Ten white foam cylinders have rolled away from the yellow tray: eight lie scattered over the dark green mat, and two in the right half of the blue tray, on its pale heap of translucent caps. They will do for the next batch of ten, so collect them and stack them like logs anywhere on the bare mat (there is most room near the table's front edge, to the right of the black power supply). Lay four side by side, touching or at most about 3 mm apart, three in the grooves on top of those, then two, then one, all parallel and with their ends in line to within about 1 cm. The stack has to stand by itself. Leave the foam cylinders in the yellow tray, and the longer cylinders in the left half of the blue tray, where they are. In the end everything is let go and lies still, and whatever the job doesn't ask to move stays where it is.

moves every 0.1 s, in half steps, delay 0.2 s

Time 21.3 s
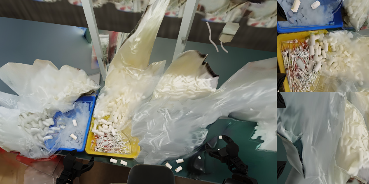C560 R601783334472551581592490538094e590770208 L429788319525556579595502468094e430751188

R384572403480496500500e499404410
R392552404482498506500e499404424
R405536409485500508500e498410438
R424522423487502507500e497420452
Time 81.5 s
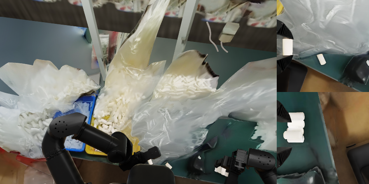C560 R618803298500600501409500541049e639715228 L521791303542590513531499405031e427690317

L573506487502510496500
L573504489502508496500
L573504487500508496500
L575504491502510496500e556538515
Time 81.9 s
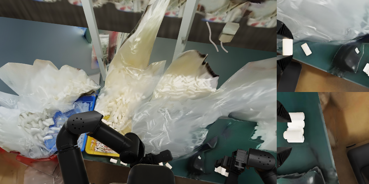C560 R618803298500600501409500541049e639715228 L534792301545588511524500403031e439692321

L573506489502510496500e550546513
L573514487499508494500
L571522489499510494500
L567526489500510496500
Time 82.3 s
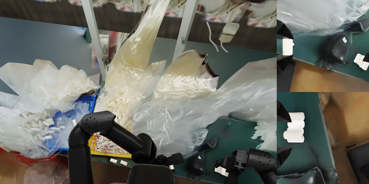C560 R618803298500600501409500541049e639715228 L548793299548587509518500402031e451698323

L556540495502508498500e540568502
L546556496502508496500e526588501
L539560492498508496500
L525554493
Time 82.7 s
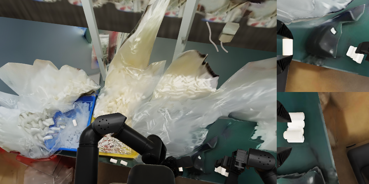C560 R618803298500600501409500541049e639715228 L561799297552585506510501401031e460707324

L518550496e503586490
L512538495e499568490
L508526497
L506510503500498500518
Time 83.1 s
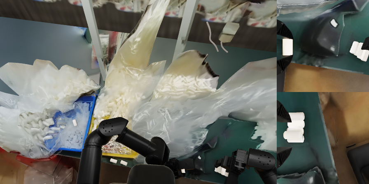C560 R618803298500600501409500541049e639715228 L565810296553585504506501400031e462723323

L504504502500498500518
L504500500500500500514e493532493
L502500500500500500506e489536493
L500482500
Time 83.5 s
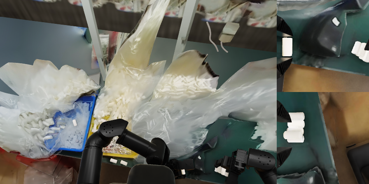C560 R618803298500600501409500541049e639715228 L566812296552585504506501400048e462728322

L494466501
L472438503500498502506
L452422503501496506506e461468510
L470446505500498504505e474484505
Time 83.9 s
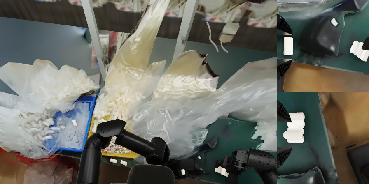C560 R618803298500600501409500541049e639715228 L564808296552585503508499400050e460729322

L494480501
hold
hold
L472490501500498502500
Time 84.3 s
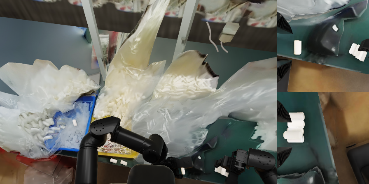C560 R618803298500600501409500541049e639715228 L559800296550587504509500400055e455726323

L442482502499496506500
L436478502499496506500
L436482504501498506500
L430488503501498506500
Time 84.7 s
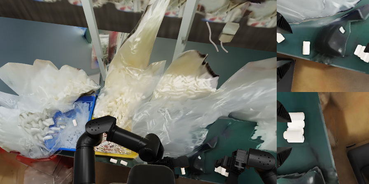C560 R618803298500600501409500541049e639715228 L552798296547588504511499401055e450724323

L432492503499498506500
L432494503499498508500
L430492503499496508500
L430494503501496508500
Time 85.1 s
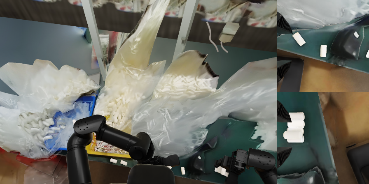C560 R618803298500600501409500541049e639715228 L538796297543590504512498401055e439721323

L430496507499498508500
L429496511499498508500
L431494515499496506500
L433496517499498506500
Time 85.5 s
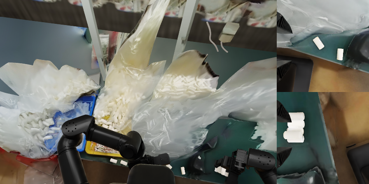C560 R618803298500600501409500541049e639715228 L524795298538593504515498401055e428718320

L434496525499498508500
L438496528501496506500
L439496534501496506500
L437498536499496508500e457476474
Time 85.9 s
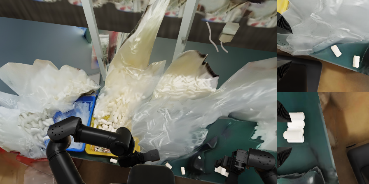C560 R618803298500600501409500541049e639715228 L510794302533595503517497401055e417715316

L444496540501496506500
L440498542501496508500
L440498542499496508500
L444498544499496506500
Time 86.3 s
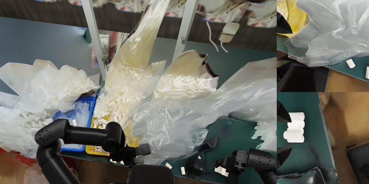C560 R618803298500600501409500541049e639715228 L495794309527596502519497402055e407711310

L442498544501496506500
L440498542501496508500
L444498540499494508500e478478478
L444498542499494506500e478474478
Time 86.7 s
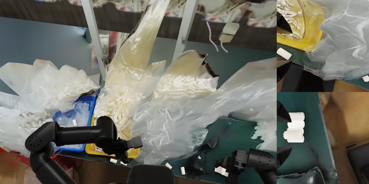C560 R618803298500600501409500541049e639715228 L483795317521598502521497402055e401709304

L438498544501496508500
L440498540501496508500
L441498538499496506500
L438500540499496506500
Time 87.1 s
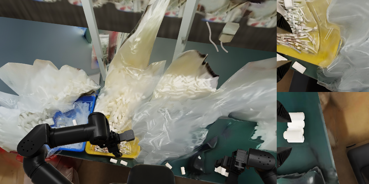C560 R618803298500600501409500541049e639715228 L471794325516599501523498403055e396706300

L439500538499496508500e488474483
L441500536499496508500e492468485
L438498542499496508500
L440498540499494508500
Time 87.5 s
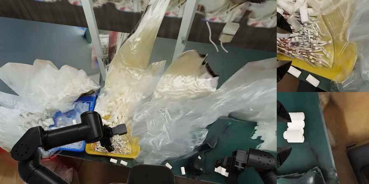C560 R618803298500600501409500541049e639715228 L459794332511599500525497403055e393704296

L439500538499494508500
L440500540499496506500
L439500538499496506500
L439500538499496508500
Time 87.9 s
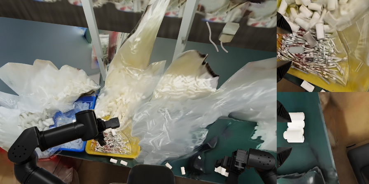C560 R618803298500600501409500541049e639715228 L448794339506600499528497404055e392701294

L437500538499496508500
L439500538501496508500
L439500538499496508500
L440500540499496506500e506484503
